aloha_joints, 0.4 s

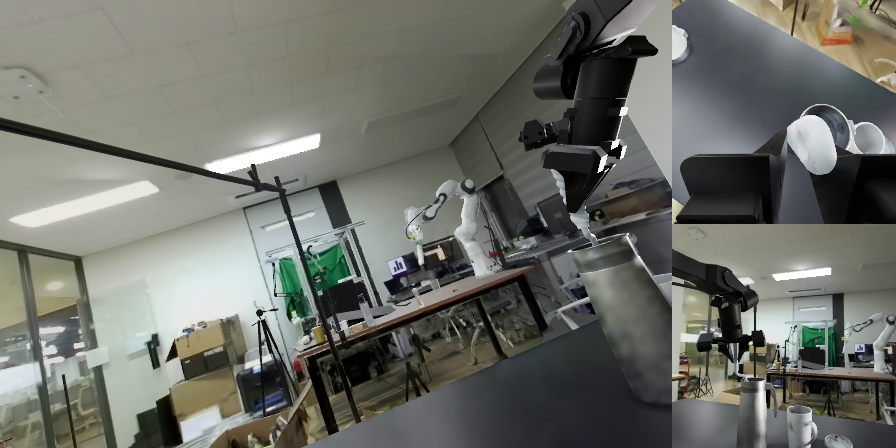R joints -3 116 119 -61 -19 -37, 501 31 297, 51 30 -80, 61 -79 10, 11. Camera 19 386 292, 98 -3 20, 4 -94 -34
[-0.051, 2.023, 2.078, -1.068, -0.333, -0.645, 0.12]

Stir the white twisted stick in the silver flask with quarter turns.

[-0.086, 2.110, 2.241, -1.235, -0.416, -0.881, 0.00]
